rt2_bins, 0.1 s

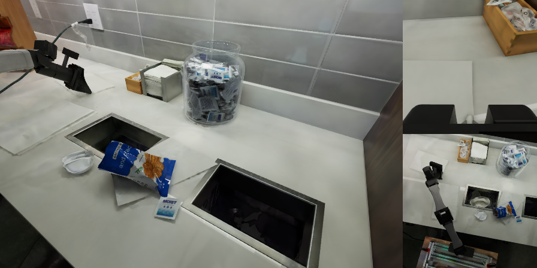R 553 311 13, 81 -11 -57, -12 -99 3, 7. Camera 165 -571 410, 66 44 -60, 57 -82 3

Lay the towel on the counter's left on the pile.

0 123 127 142 129 127 130 255
